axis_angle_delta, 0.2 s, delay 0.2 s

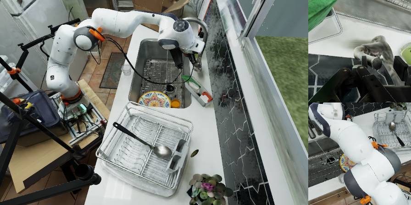R 425 703 147, 0 48 -88, -89 39 21, 48. Camera 889 0 849, -44 36 -82, 64 77 -1

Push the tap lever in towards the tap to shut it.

position: -0.8 -0.4 0.1; rotation: -0.88 -0.36 0.32 0.7; gripper: 4.8
